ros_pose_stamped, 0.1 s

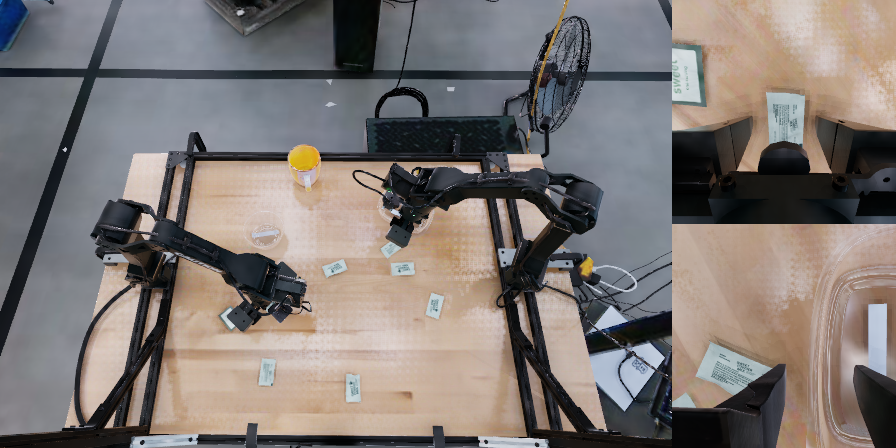R 146 -163 52, 12 21 -97, 89 -45 2, 35. L -64 178 13, 0 2 -100, 75 -66 -1, 56. Camera -302 6 1020, 41 0 -91, 1 -100 0
right_pose: {position: {x: 0.1457, y: -0.1635, z: 0.0518}, orientation: {x: -0.846, y: -0.519, z: -0.108, w: 0.057}}
right_gripper: {position: 0.0346}
left_pose: {position: {x: -0.0636, y: 0.1777, z: 0.0127}, orientation: {x: -0.911, y: -0.412, z: -0.006, w: 0.009}}
left_gripper: {position: 0.0559}

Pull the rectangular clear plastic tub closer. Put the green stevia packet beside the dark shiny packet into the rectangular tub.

right_pose: {position: {x: 0.1458, y: -0.1634, z: 0.0495}, orientation: {x: -0.847, y: -0.518, z: -0.108, w: 0.058}}
right_gripper: {position: 0.0000}
left_pose: {position: {x: -0.0622, y: 0.1777, z: 0.0104}, orientation: {x: -0.911, y: -0.413, z: -0.006, w: 0.006}}
left_gripper: {position: 0.0272}
